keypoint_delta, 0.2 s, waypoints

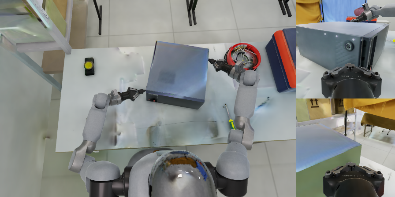R 382 1111 638, -61 42 68, 75 0 67, 0. L -27 1155 437, 88 31 37, 39 -1 -92, 0. Camera 1228, -1 95 31, 100 1 0

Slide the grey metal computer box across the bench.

R490492508495496497494496498 L511493496503495497503494497
